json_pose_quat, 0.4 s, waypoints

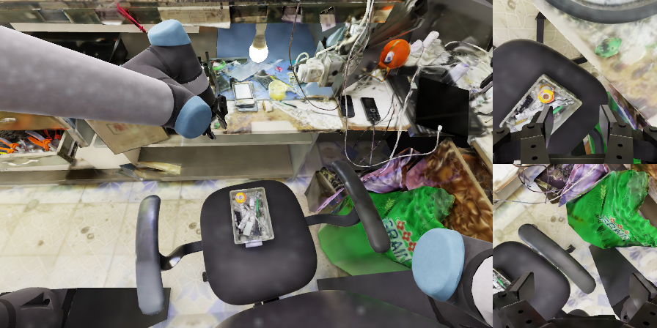R 325 -474 314, -3 -1 -100, -64 -76 2, 85. L 487 92 51, -9 -28 -96, 73 -67 12, 43. Camera 53 38 561, 51 -5 -86, -5 -100 3
{"right": {"position": [0.325, -0.474, 0.314], "rotation": [0.008, 0.939, -0.343, -0.014], "gripper": 0.085}, "left": {"position": [0.487, 0.092, 0.051], "rotation": [0.111, 0.909, 0.390, -0.100], "gripper": 0.043}}

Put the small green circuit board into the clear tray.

{"left": {"position": [0.526, 0.119, 0.044], "rotation": [0.116, 0.808, 0.552, -0.167]}}
